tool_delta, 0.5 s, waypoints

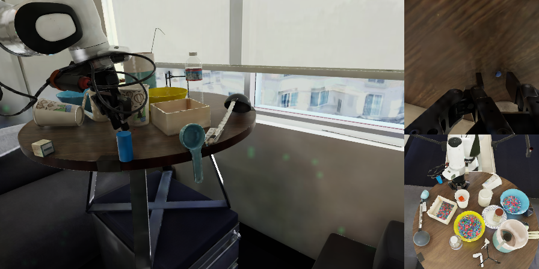R -232 213 628, 12 98 17, -82 0 58, 34. Camera 234, -1 36 93, 100 3 0

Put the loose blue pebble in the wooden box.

R505507511500501500501
